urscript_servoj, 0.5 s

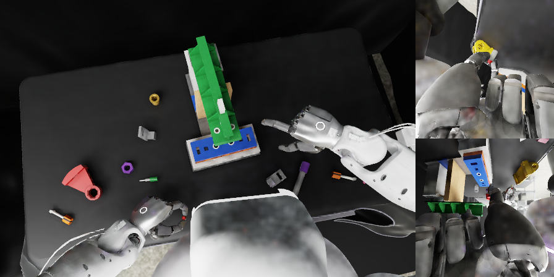R joints 38 -71 30 105 -122 -25 20, 389 -161 212, 28 52 -81, -68 -49 -55, 75, tips -54 -54 198, -51 -144 199, -22 -78 94, -2 -80 88, 17 -86 79. L joints 33 -68 0 105 -104 -33 10, 205 117 52, -15 -63 -76, 97 -25 1, 9, tips -47 87 186, -47 106 188, -27 82 91, -7 83 86, 12 89 76. Camera 188 52 1101, 23 -3 -97, -13 -99 0
servoj([0.6711, -1.2428, 0.5209, 1.8412, -2.1294, -0.4315, 0.3567]) # right
rq_move(51) # right
set_thumb([-0.054, -0.054, 0.198]) # right
set_index([-0.051, -0.144, 0.199]) # right
set_middle([-0.022, -0.078, 0.094]) # right
set_ring([-0.002, -0.080, 0.088]) # right
set_little([0.017, -0.086, 0.079]) # right
servoj([0.5721, -1.1826, -0.0004, 1.8265, -1.8163, -0.5744, 0.1674]) # left
rq_move(231) # left
set_thumb([-0.047, 0.087, 0.186]) # left
set_index([-0.047, 0.106, 0.188]) # left
set_middle([-0.027, 0.082, 0.091]) # left
set_ring([-0.007, 0.083, 0.086]) # left
set_little([0.012, 0.089, 0.076]) # left

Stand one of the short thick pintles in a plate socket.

rq_move(45) # right
set_thumb([-0.054, -0.055, 0.198]) # right
set_index([-0.051, -0.143, 0.199]) # right
servoj([0.8715, -0.8788, 0.0399, 1.6576, -1.6627, -0.4384, 0.0567]) # left
rq_move(252) # left
